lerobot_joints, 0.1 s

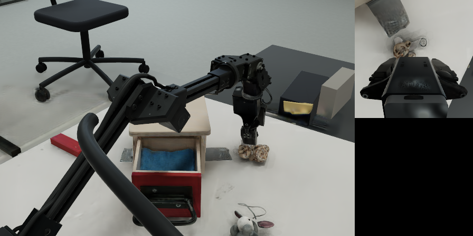R joints -3 53 -51 2 71 -108, 526 -23 64, 26 1 -97, 94 24 25, 56. Camera -153 -352 512, 69 53 -49, 61 -79 0
{"j1.pos": -2.7, "j2.pos": 53.1, "j3.pos": -50.5, "j4.pos": 1.6, "j5.pos": 71.2, "j6.pos": -107.7, "grip.pos": 99}

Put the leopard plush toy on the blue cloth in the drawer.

{"j1.pos": -2.5, "j2.pos": 53.0, "j3.pos": -47.1, "j4.pos": 1.4, "j5.pos": 66.8, "j6.pos": -107.6, "grip.pos": 99}
